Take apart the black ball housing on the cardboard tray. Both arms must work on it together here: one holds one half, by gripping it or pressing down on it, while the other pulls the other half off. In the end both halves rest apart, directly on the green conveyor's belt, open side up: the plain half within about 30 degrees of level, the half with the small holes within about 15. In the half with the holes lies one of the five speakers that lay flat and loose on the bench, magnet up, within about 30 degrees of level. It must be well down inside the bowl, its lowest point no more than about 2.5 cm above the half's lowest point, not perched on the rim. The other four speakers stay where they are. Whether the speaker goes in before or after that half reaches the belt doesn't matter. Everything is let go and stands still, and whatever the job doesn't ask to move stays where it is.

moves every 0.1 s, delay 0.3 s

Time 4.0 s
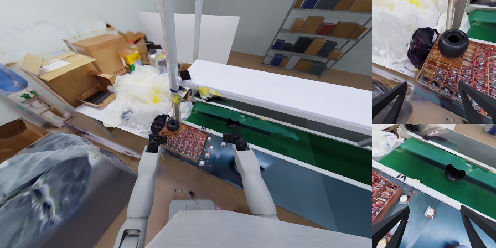C552 R586683368509561579599485501089e578652217 L443685365495562578599511498089e450653214 E500553

B519505496
B519505496
B519505496
B519505496
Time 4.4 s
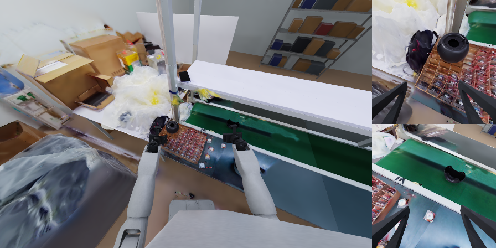C554 R590685361510561579599485500089e580655209 L447688360496562578599511496089e452655208 E500553

B519505495
B519505495
B519505495
B519505496
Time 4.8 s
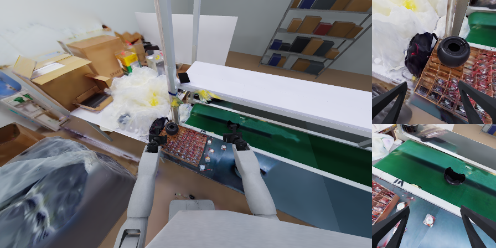C553 R588683367509561579599485500089e579652215 L445685365496562578599511497089e450653214 E500553

B519505496
B520505496
B520505496
B520505495
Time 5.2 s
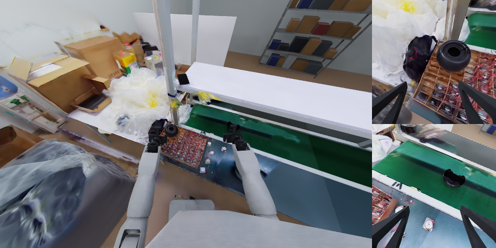C554 R589687362509561579599485500089e581657211 L446690360495562578599511497089e452657209 E500553

B519505496
B519505496
B519505496
B519505496
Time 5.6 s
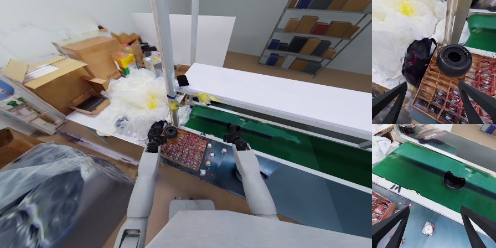C553 R588683363509561579599485500089e579652212 L445685361496562578599511497089e451652210 E500553

B519505495
B519505495
B519505495
B519505496
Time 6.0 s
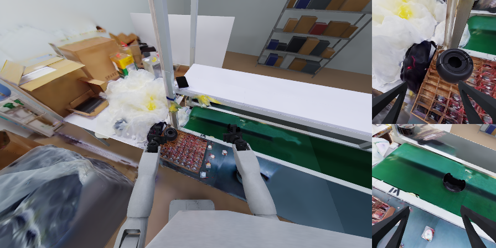C553 R587682365509561579599485501089e579651214 L444684363495562578599511497089e450651212 E500553

B519505496
B519505496
B519504496
B520504496
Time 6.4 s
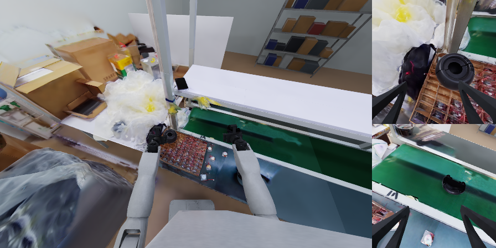C553 R584683364510561578599485499089e574652213 L441685364496562579599511496089e445652212 E500553

B520505496
B520505495
B519505495
B519505496
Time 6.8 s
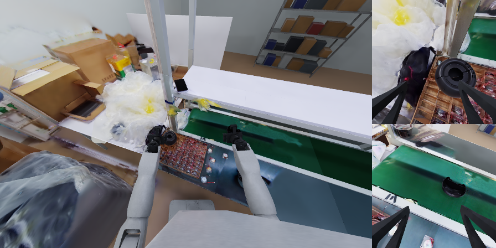C553 R588681367509561579599485500089e579650215 L445683365495562578599511497089e451650213 E500553

B519505496
B519505496
B519505496
B519505496
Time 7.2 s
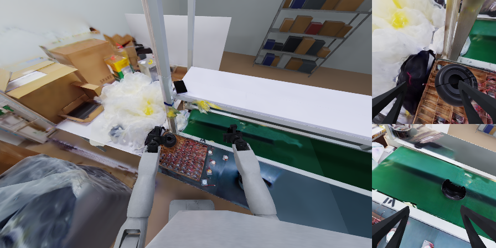C552 R591684363510561579599485499089e581653212 L448686362496562578599511496089e452654211 E500553

B519505495
B519505495
B519505496
B519505496
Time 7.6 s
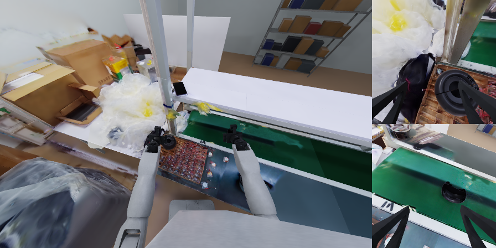C553 R592686365510561579599485500089e583655214 L449688364496562578599511497089e454655212 E500553

B519505496
B519505496
B519505495
B519505495
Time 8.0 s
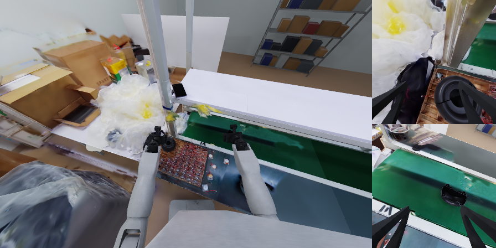C553 R588683364509561579599485501089e581653213 L445685361495562578599511498089e452653210 E500553

B520505496
B520505496
B520505496
B519505496
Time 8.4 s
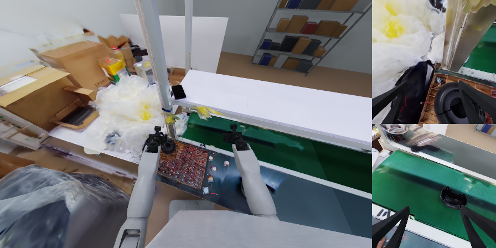C554 R589683361510561578599485499089e579653209 L446686361497562579599511496089e450653209 E500553

B519505496
B519505495
B519505495
B514504497
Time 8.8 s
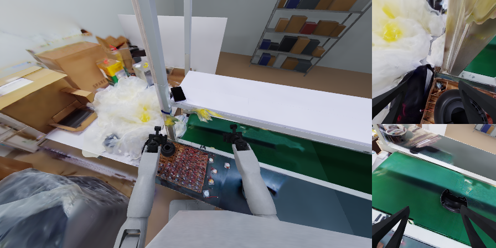C553 R587680362509561579599485500089e579650211 L444683360495562578599511497089e450650209 E500553

B509503498
B505502499
hold
hold
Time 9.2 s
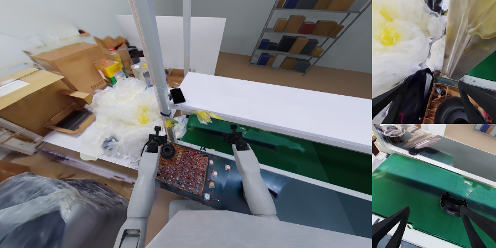C553 R591679360509561579599485500089e582649208 L448682357495562578599511497089e454649206 E500553

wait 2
R486503494498497506500 L500501496498500496494
R472507488495493511500 L499502492497500493494
R474505488495494510500 L498502493498500494500
R475507487495495509500 L499501493497500495493
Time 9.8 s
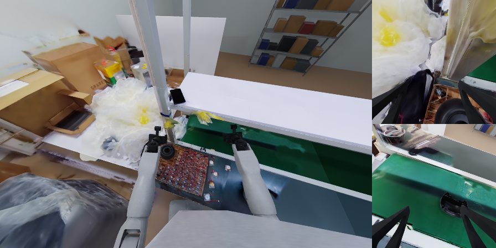C553 R590679359507562578599486501089e582649207 L448682356497563578599509497087e454649205 E500553

R469507487494495511500 L501504490495500493493
R469506488494495511500 L501503491495500494495
R467507488494496511500 L499502491495500496493
R465507488494496511500 L501503489494501496493
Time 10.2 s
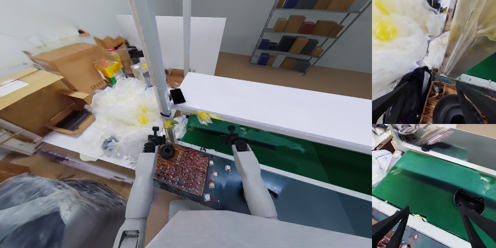C553 R581681355494567574600499509089e582649206 L447682354501566576600502497079e453649205 E500553

R465508488493496511500 L501503488494501496500
R463508488493497511500 L500505488494501498493
R463508489492498511500 L499505488494502499493
R460508489492498512500e488501502 L500505488493503500495e484498497
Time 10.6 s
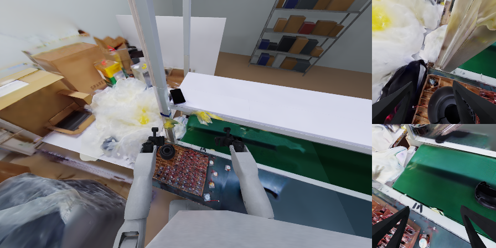C553 R566685349477571566597517515089e577649205 L448683350507572569600494496069e453649204 E500553

R459509490492498511500e509500503 L500505488494503501493e480498497
R463509490491499510500 L500504490495504503493
R471509492491499508500 L498505490495505504500
R491505498495500503500 L496504492496504503500e448488500
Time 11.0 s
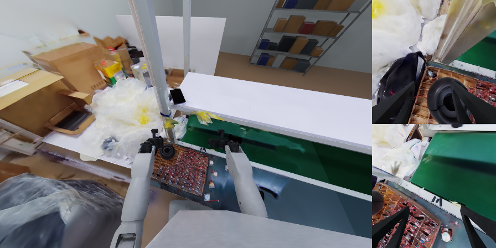C553 R549688344463573557592535515089e575649205 L449685346510577563600493493059e447648203 E500553

R485505497495500504500 L491504492497505505493e455488500
R472507493492500507500e511499510 L492503492498506506493
R461508491490499509500e508499512 L496503493498506505495
R480505497495500504500 L502502495498504502500e476492503
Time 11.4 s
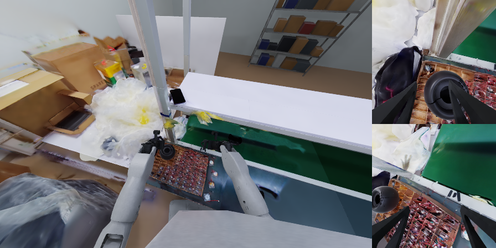C553 R541690342457575550589544510089e581649208 L449687342511581558599495489053e434645203 E500553

R486504500495501503495 L501503496498504502493e474490504
R476506496492501505495e496500511 L496502497499505504493
R463508493489501508500e493500513 L495501497500506505500
R473503496494500505500 L497500499500504503500
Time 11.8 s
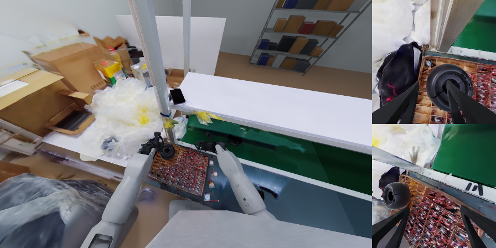C553 R529693339450575542585553506087e582649211 L451690338512583554598498482045e423642203 E500553

R478503499494501504500 L500501497500504503495e476489504
R473506497491502505500e487500511 L501502497501505503495e472486506
R463508494488501507500e484500514 L498502496501507504500
R471502496493500505500 L490499501501504503500
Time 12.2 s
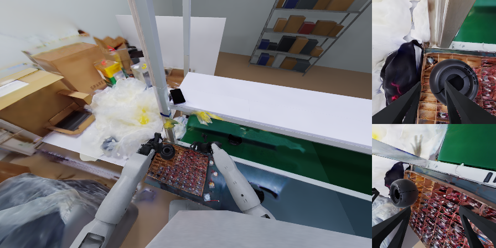C553 R518695336444576534580560499084e579649214 L450690337511584553597502476040e415638204 E500553

R475502498493501503500 L496500501501504503500
R470504496490501504500e488499514 L501502498501506503500e478486508
R463507494488501505500e488498518 L502504496501507503500e474483509
R460504495488500504500 L495502497501507503500
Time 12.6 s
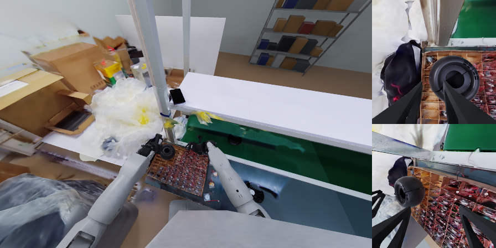C553 R508697334440576525576564490084e574649218 L449691336511584553595506470036e408634205 E500553

R465504497488501503500 L490498503503506504500
R463503495488501504500e483496518 L496499501502506503500
R471501495492500503500e500497517 L500502498501504502500e485488507
R481501499494500500500 L500502499501503502500e485488507
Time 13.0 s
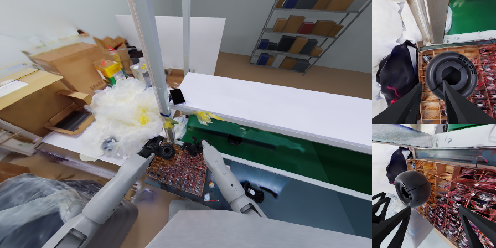C553 R495701331437576513573564476084e568648223 L450692335514583554591510460036e400629207 E500553

R494505504495502498500 L497501499501503502500
R489505500494501500500e505497516 L494497504502503502500
R481500496495500501500e510497518 L496498503502502501500
R488500499497499500500 L499501500501502501500
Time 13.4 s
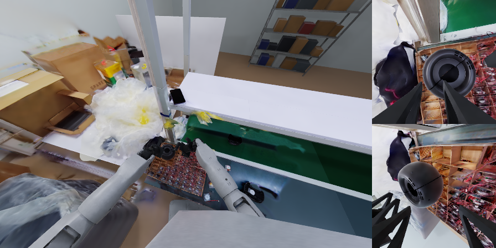C553 R486702330436576505572562469084e564647228 L452694333516583553589512455036e396625209 E500553

R500502506498501499500 L500502499e490491506
R500504503497501499500e513497515 L500502498500502501500e489490507
R494503498497500499500e516496517 L496498502
R496502500498499499500 L493496506502501502500
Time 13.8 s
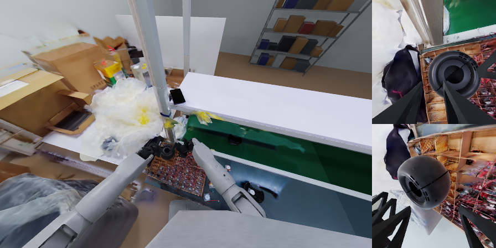C553 R479702328434575500570563466084e565646233 L452694333516583554587513453036e393623210 E500553

R501501507498501499500 L498499503
R500500504e508497511
Re510498508 Le495495503
Le495495503
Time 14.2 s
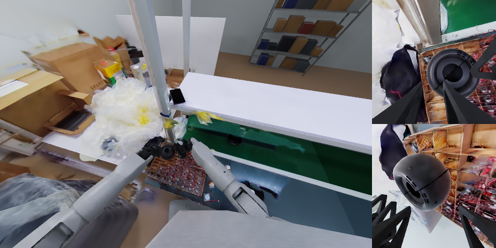C553 R476703326434575497571561464084e568645237 L451693334516582554586515452036e391621212 E500553

R505500506 L498499501
R504501503 L497498502
R501499502
hold
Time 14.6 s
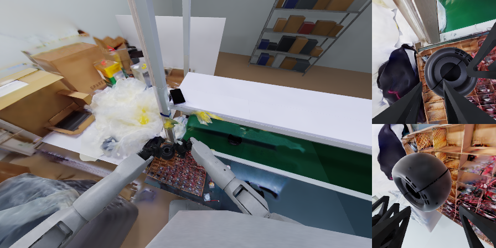C553 R475703326434575496571560464084e569644239 L451694333516583554586515451036e390620213 E500553

hold
hold
hold
hold
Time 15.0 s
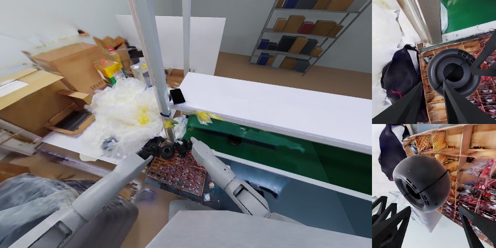C553 R475703327434575496571560464084e569644240 L450694333516583554586515451036e390620213 E500553

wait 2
R495506502500502500500 L501505505501502500500
R491513504499504501500 L502510510501504499500
R488516502499503500500e500496512 L502512512500503500500
R485512498e503495515 L500510512
R489506500 L503507509
R496504506 L505507505e502501508
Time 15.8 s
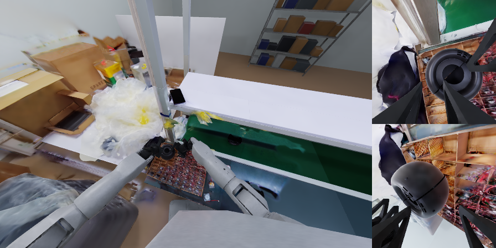C553 R475708328434575498569560460084e569643241 L450697335518582554584515449036e391620215 E500553

R496507503 L504507504e501500507
R494507499e501497508 L501506505
R493505498e502497508 L498503507
R493504499 L500504506
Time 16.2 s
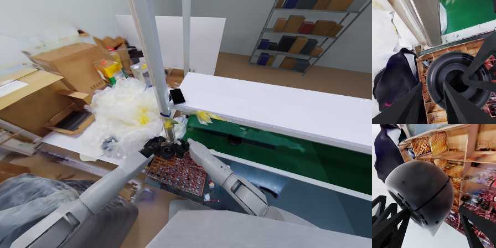C553 R471709329434575499569560460084e569642244 L452700338518582554584515448036e392621218 E500553

R495503503 L503505504
R497503501500500500495 L504504502500501499495
R497502498499500500495 L503502500500501499495
R497501498499500500490 L500501500500500500490
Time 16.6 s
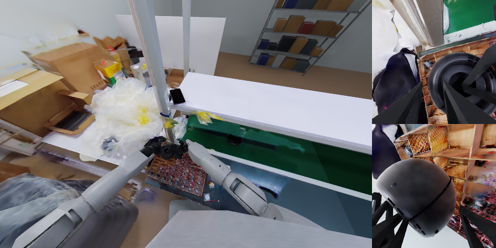C553 R470712328434575498570560460084e569641246 L451701340517582554585516449036e393622220 E500553

R498502497500499500490 L500500501500500500490
R499502497500499500490 L501501500500500500490
R500502498500500499490 L499501500500500501490
R500502498500500499495 L499501500500500501490
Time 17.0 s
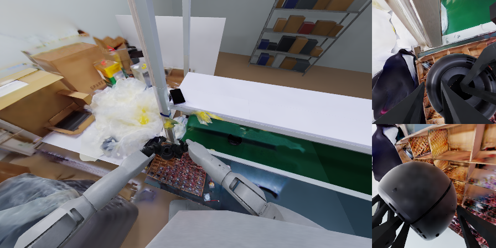C553 R468711328433574499568561460071e569641247 L452702340519582554584514448023e393622220 E500553

R500502499500500500495 L499500500500500500495
R500501500500500500495 L499500501500500500495
R500501500500500500505 L500501500500500500495
L500501500500500500505
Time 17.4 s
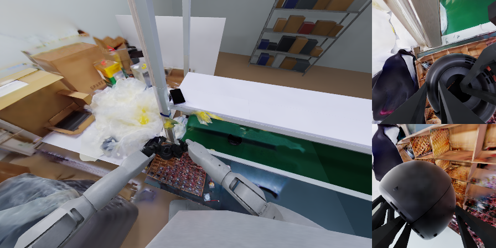C553 R468711329433574499569561460070e568641247 L452702340519582554584515448020e393622220 E500553

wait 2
R502500494
R503499488
R508490478
R512485474
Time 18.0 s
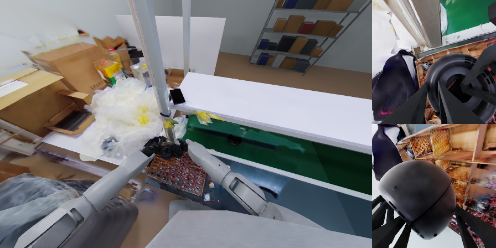C553 R468711329433575499569561460070e570642246 L452702340519582554584515448019e393622220 E500553

R510487481
R512488490 L500496499
R513488494 L500492500
R511483497e520499498 L501491499
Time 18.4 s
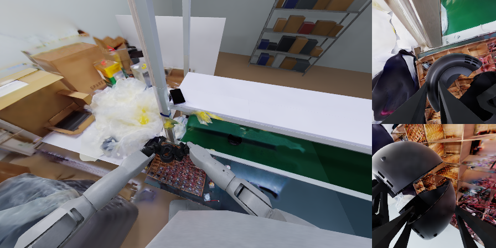C553 R472709320435576498570560461070e575643240 L452702340519582554584515448019e393622220 E500553

R511488498e518499500 L501490500e493493503
R510491498 L501492500501500500493e493493504
R506491498 L501493500500501500495
R503490498 L501492502501500499495
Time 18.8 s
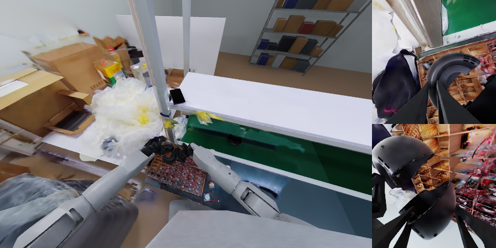C553 R477706318434576498570560460070e580644237 L451700340518582554585515449014e392621220 E500553

R503491497 L502492502501500499495
R504493496 L503494500
R505493497 L503494500
R502493499 L502496500
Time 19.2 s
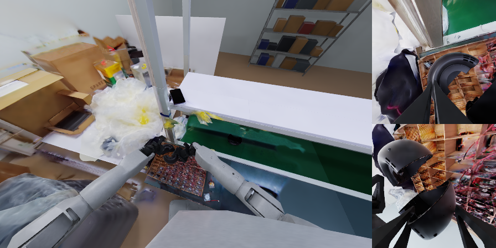C553 R480703318435576499570560461070e584644237 L451698340518582554584516449000e391620221 E500553

R499494499 L501497501e496496503
R497495499 L501498501500500499505e497496503
R497495499 L501497501
R497496499 L502496502
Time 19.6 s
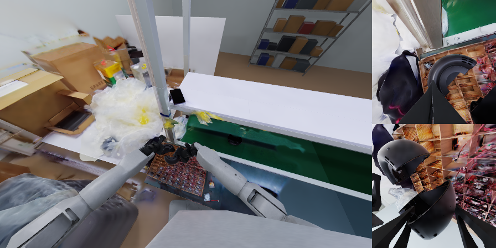C553 R482702317435576499570560461070e586644236 L451697340518582554585515449000e390619221 E500553

R497496499 L502497501
R498497500 L502498500
R499498500
hold
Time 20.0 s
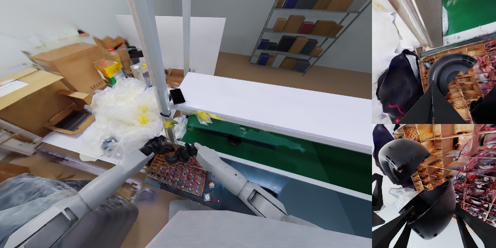C553 R481702317434575499570560461070e586644236 L451697340518582554585515449000e390619221 E500553

hold
hold
hold
R503500499 L500500500500500500540
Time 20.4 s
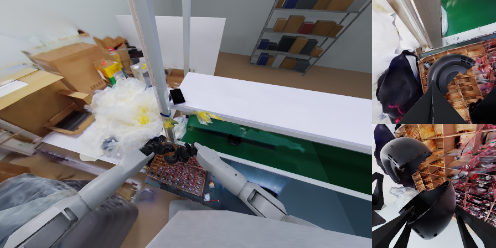C553 R481701317434575498569560461070e586644236 L452697340518582554585515449000e390618221 E500553

R506500498 L500500500500500500540
R510500497 L500501501500500501540
R513500497 L501502501500500501529
R514500496 L501503502500500501516
R513500496 L501506501500501502507e499499505
R510500496 L503509500500501503500e501500506
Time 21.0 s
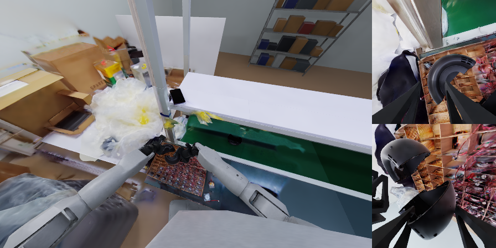C553 R483701316434575499569561460070e588644235 L452697340518582554585515449048e390618221 E500553

R507500497 L501509502501501503500
R503500498e507498503 L501510504
Re505498505 L502510504
L503509501
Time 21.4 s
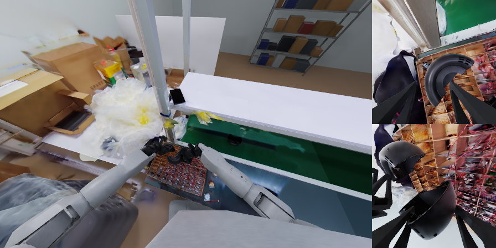C553 R488701315434575499569560460070e592644233 L453699340517583554583517447058e390619223 E500553

R499498503 L503508500
R499497504 L502508501
R499498503 L502509502
R499499502 L504509501
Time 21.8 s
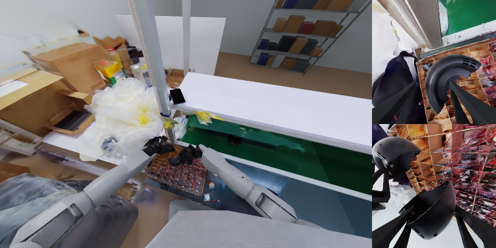C553 R489702313434575498570560460070e594643233 L453702341516582555583518448058e392620224 E500553

L504509501
L502508498499500501495e501500505
L501505498499500501495e499499504
L500501500500500500490
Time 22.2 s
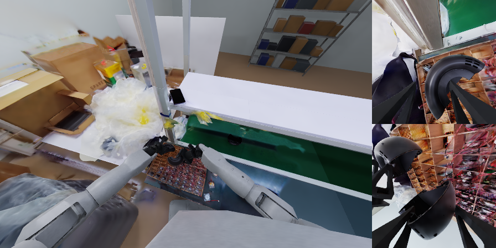C553 R488701314434575498569560460070e594643234 L454704343516581556583519448058e393621225 E500553

L497499503500500500490
L498499502500500501490
L499500500500500501490
L500501499500500500490
